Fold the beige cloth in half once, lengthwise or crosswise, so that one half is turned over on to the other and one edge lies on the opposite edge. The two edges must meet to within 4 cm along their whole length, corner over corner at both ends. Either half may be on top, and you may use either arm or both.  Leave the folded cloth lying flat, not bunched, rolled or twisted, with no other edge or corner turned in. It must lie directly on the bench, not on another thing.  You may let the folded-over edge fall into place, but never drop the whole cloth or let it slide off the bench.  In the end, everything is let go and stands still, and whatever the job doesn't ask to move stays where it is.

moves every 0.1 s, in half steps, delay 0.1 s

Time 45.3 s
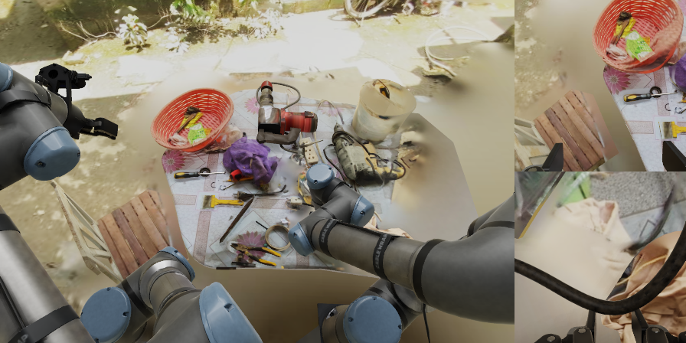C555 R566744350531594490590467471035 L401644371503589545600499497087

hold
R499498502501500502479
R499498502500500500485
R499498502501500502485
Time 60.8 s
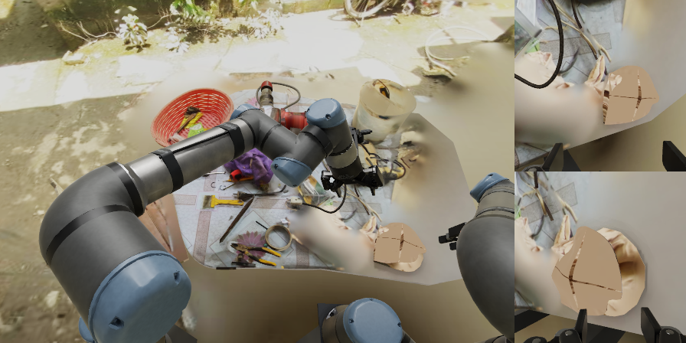C555 R641714328449585513582553479054 L570683350545588488586453479087

R519466495502502508529
R512482497501502504517
R506490500501500502508
R504496501
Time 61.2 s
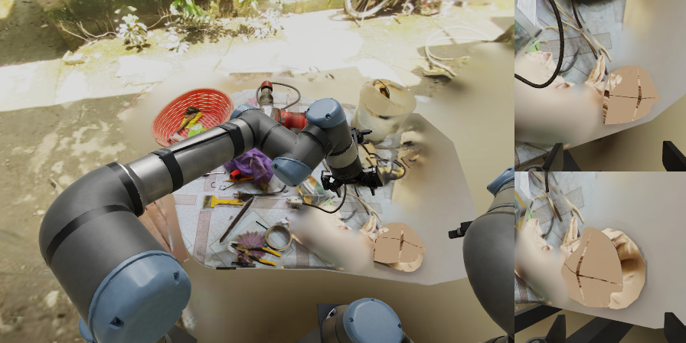C555 R644709327446583514580556480086 L570683350545588488586453479087

hold
hold
hold
hold
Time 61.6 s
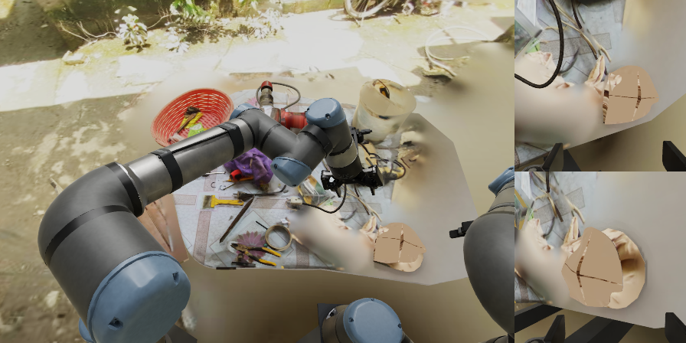C555 R644709327446583514580556480087 L570682350545588488586453479087

hold
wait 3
R489510505499500496460
R477522508498500492460
R457544516496500486460
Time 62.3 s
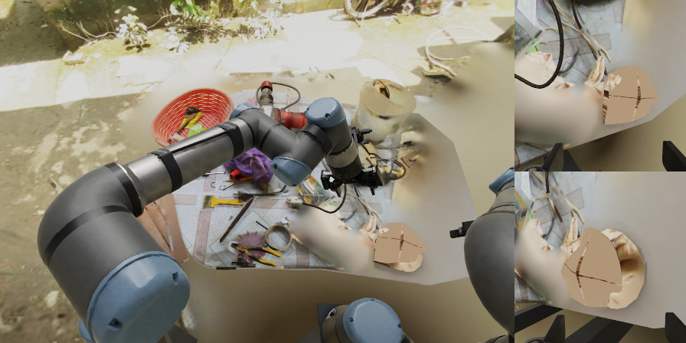C555 R644709327446583514580556480087 L570682350545588488586453479087

R440562523495500481490
R432580525494500477460
R428592524493500475460
R437594519495500474460
